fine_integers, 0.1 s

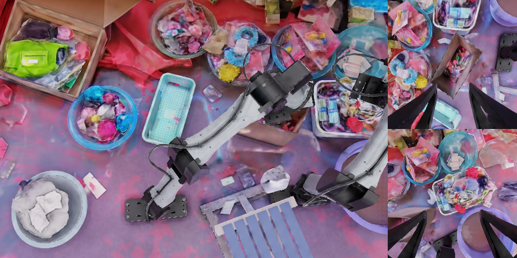R 233 -399 304, 42 -18 -89, -43 -90 -2, 98. L 230 -135 270, 20 -33 -92, -98 -9 -18, 58. Camera -104 140 1178, 30 -4 -95, -9 -100 1
23321,-39867,30443,29009,-6593,7064,9817,22990,-13524,27005,21753,-20408,5728,5780

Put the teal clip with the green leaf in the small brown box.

23344,-39841,30469,29005,-6571,7082,9820,22992,-13413,27201,21654,-20489,5686,5874
